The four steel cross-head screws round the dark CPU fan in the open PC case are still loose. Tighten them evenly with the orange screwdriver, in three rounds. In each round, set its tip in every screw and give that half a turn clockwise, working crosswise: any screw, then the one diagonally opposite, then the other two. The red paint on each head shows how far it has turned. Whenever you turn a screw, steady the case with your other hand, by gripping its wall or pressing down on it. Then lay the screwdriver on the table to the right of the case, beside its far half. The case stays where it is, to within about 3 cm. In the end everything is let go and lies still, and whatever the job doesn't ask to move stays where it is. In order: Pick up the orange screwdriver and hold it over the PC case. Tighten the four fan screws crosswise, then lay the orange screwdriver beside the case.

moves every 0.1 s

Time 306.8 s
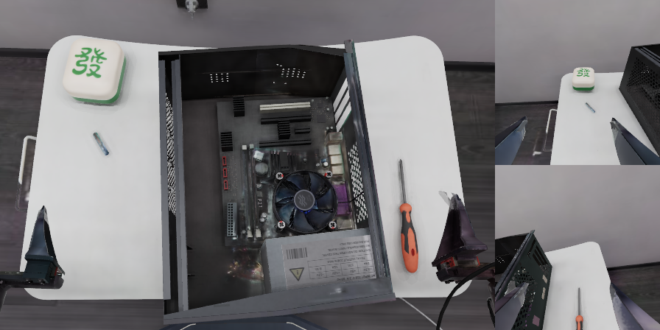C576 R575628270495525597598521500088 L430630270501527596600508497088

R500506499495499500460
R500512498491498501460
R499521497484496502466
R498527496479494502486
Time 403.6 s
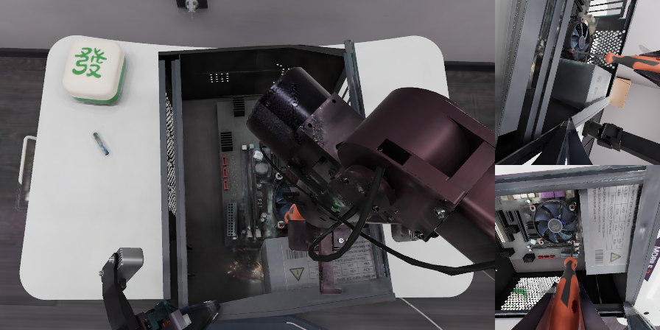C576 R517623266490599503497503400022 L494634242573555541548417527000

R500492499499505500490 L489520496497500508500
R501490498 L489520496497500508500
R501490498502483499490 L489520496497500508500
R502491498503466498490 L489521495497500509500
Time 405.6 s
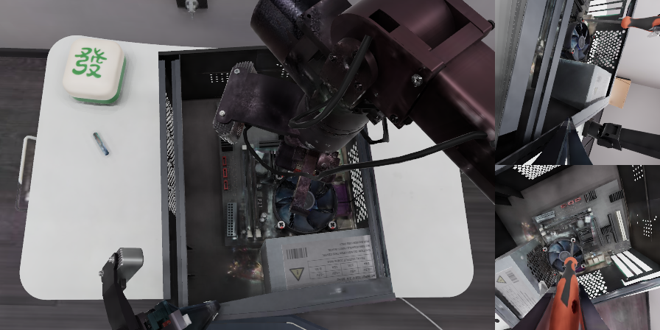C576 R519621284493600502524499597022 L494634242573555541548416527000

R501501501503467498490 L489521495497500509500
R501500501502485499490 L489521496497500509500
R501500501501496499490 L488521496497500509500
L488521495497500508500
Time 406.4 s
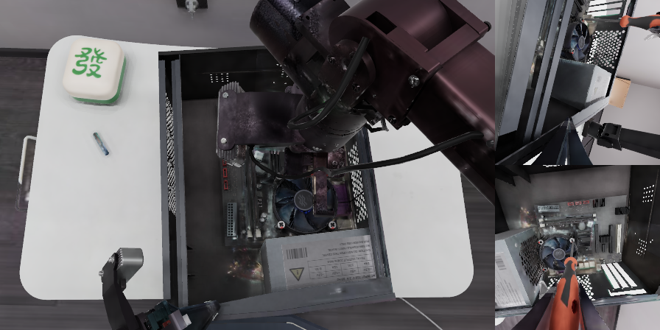C576 R519621285494600503504497600022 L494634242573555541548416527000

L489520496497500508500
L489520496497500508500
L489521495497500509500
L489521495497500509500
L488521496497500509500
R498499500 L489520496497500508500
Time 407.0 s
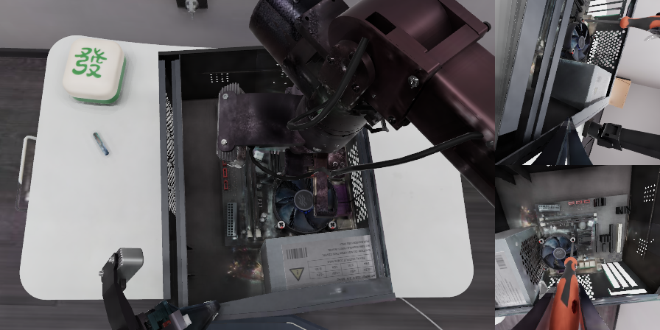C576 R519621284494600503503497600022 L494634242573555541548416527000

R497500500 L489520496497500508500
R497501500 L489520496497500508500
L489521495496501509500
L489521495496500509500
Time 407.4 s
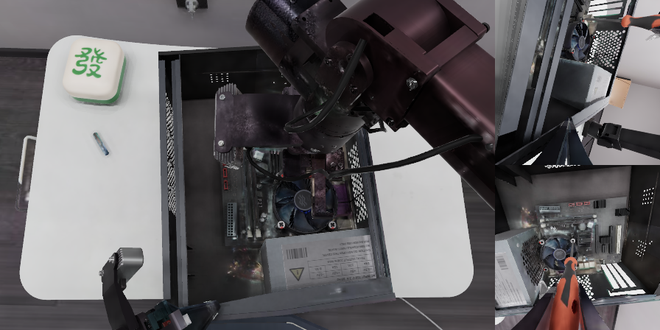C576 R518621284494600503503497600022 L494634242573555541548417527000

R500502500 L489520495497500508500
R500503500 L489520496497500508500
R500503500 L488521496497500508500
R500502500 L489521495497500509500
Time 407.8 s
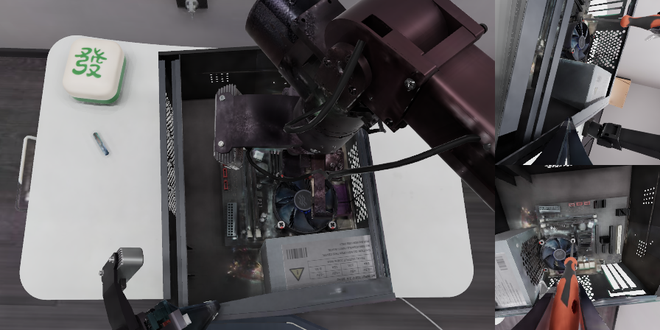C576 R518621284494600503503497600022 L494634242573555541548416527000

R500502500 L489521495497500509500
R500502500 L489520496497500509500
L489520496497500508500
L489520496497500508500
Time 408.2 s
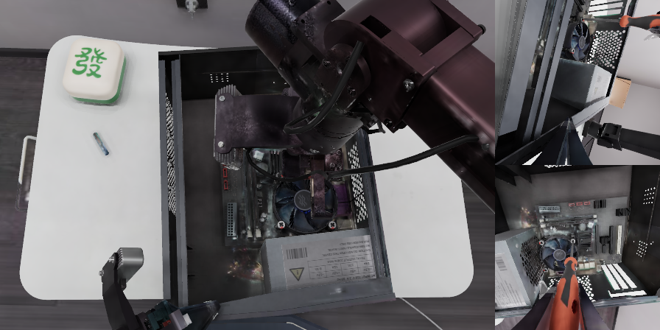C576 R518622284494600503503497600022 L494634242573555541548417527000

R500502500 L489520496497500508500
L489521495497500509500
L488521495497500509500
R500502500 L488521496497500508500
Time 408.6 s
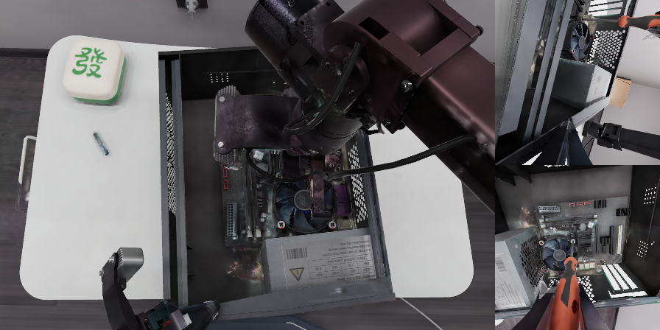C576 R518622284494600503503497600022 L494634242573555541548417527000

R500503500 L489520496497500508500
R500504501 L489520496497500508500
R499504501 L489520496497500509500
R499502501 L489520496497500509500
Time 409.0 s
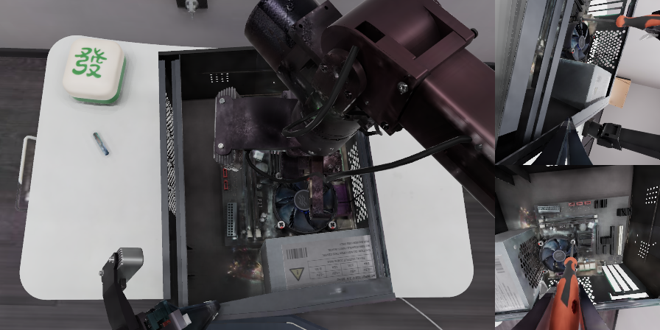C576 R518623284494600503503497600022 L494634242573555541548417527000

L489520496497500508500
L489520496497500508500
R500502501 L489521495497500508500
L488521495497500509500
L488521496497500509500
L489521496497500509500
L489520496497500508500
R499502500498521502490 L489520496497500508500
R499501500497543503490 L489521495497500509500
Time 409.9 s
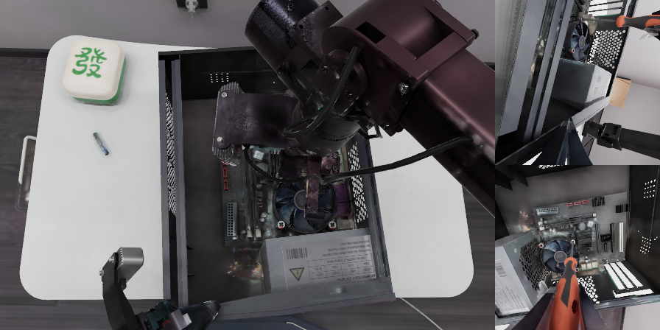C576 R518623284494600503517498598022 L494634242573555540548417527000

R499501500495559503490 L489521495497500509500
R499502500494565503490 L488521496497500509500
R499502500494567504490 L489520496497500508500
R499501500494567504490 L489520496497500508500
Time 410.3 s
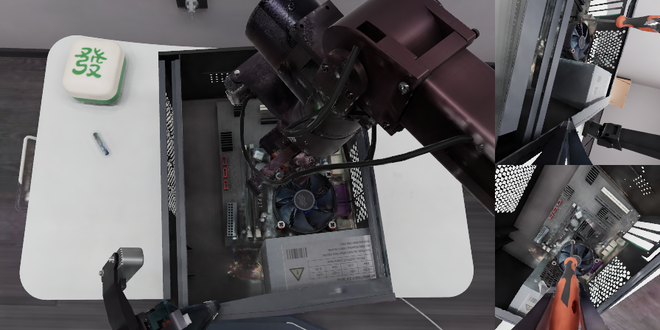C576 R518623283493600502582505557022 L494634242573555541548417527000

R499501500494568504490 L489520496497500508500
R499502500494568503490 L489521495497500509500
R499502500494568503490 L489521495497500509500
R499501500494568503490 L488521496497500509500
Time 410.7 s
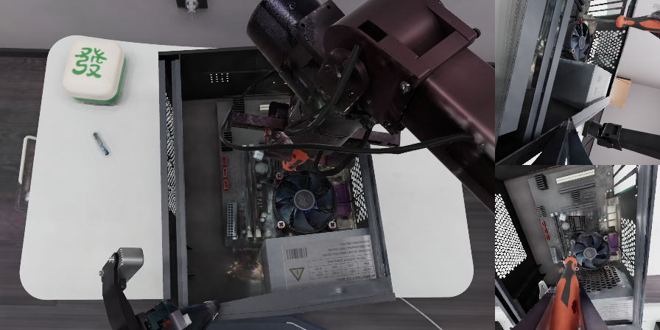C576 R518623283491600503597509478022 L494634242573555541548417527000

R499501500494568503490 L489520496497500508500
R499502500494568503490 L489520496497500508500
R499502500494568504490 L489520496497500508500
R499502500494568504490 L489521495497500509500
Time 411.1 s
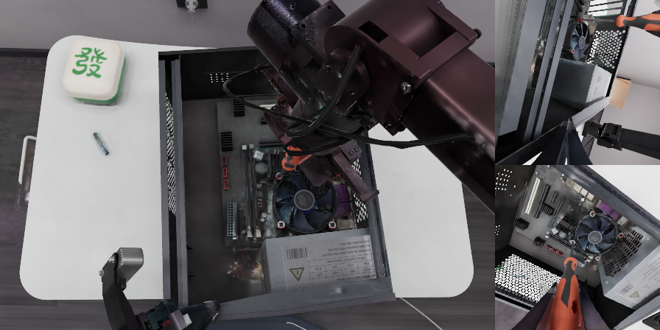C576 R517623283491600504548508412022 L494634242573555541548417527000

R499501500495563503490 L489521495497500509500
R499501500495558503490 L488521496497500508500
R499498500497536502490 L488521496497500508500
R499495500498516501490 L489521495497500509500
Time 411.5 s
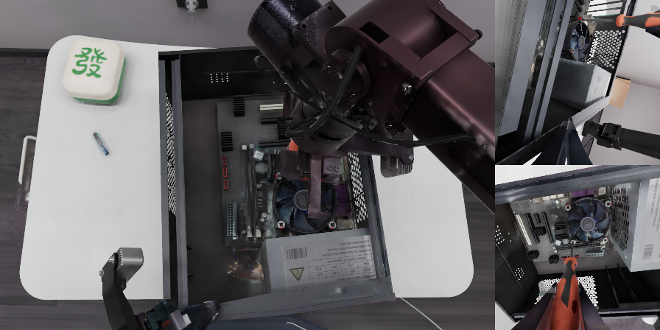C576 R516623283491599505491504400022 L494634242573555541547416527000

R499492499499504500490 L489520496497500509500
R500490498 L489520496497500508500
R501490498501483499490 L489520496497500508500
R502492497502466498490 L489520496497500508500
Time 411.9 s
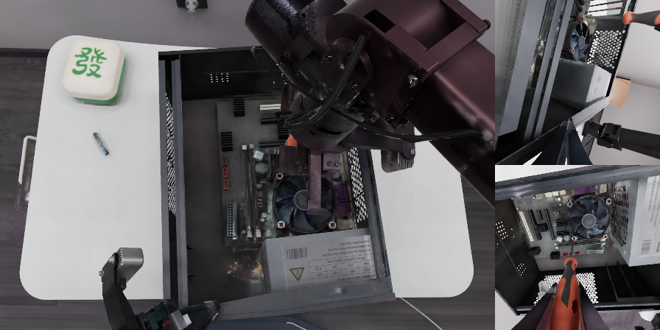C576 R516620284490599505499505400022 L494634242573555541548416527000

R504495495503454497490 L489521495497500509500
R506498494503451497490 L489521495497500509500
R512498490504446497490 L488521496497500509500
R516496486505441498490 L489520496497500508500
